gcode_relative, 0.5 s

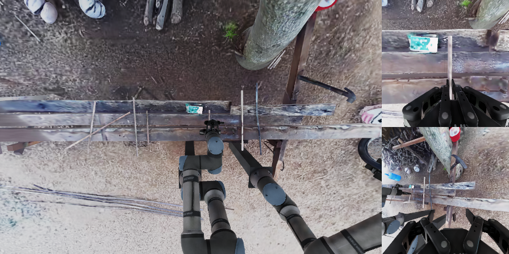R 288 -575 400, 32 38 -87, 12 -93 -36, 88. L 365 127 36, 4 1 -100, -1 -100 -1, 10. Camera 618 251 1147, -21 -1 -98, -1 -100 1

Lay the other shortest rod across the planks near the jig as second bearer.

T1 G91 G1 X0.0 Y0.0 Z0.0 A0.0 B0.0 C0.0 S87.6
T2 G91 G1 X0.2 Y0.1 Z-8.6 A0.0 B0.0 C0.0 S0.0
